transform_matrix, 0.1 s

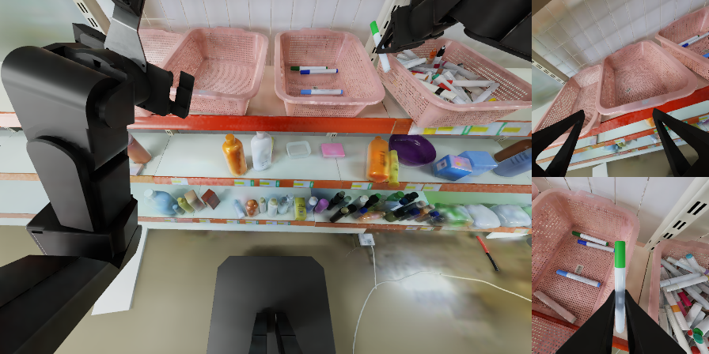R 702 -261 136, 64 15 -75, 29 -95 7, 12. L 529 216 171, 93 0 -37, -15 -91 -39, 99. Base. Camera 218 26 338, 50 0 -87, 1 -100 0
right matrix: 0.709 0.294 0.642 0.702 0.263 -0.954 0.146 -0.261 0.655 0.065 -0.753 0.136; gripper: 0.012
left matrix: 0.337 -0.154 0.929 0.529 -0.421 -0.907 0.003 0.216 0.842 -0.392 -0.370 0.171; gripper: 0.099
base: 0.000 0.000 0.000

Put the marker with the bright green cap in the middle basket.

right matrix: 0.661 0.401 0.634 0.703 0.391 -0.905 0.166 -0.249 0.640 0.138 -0.756 0.136; gripper: 0.000
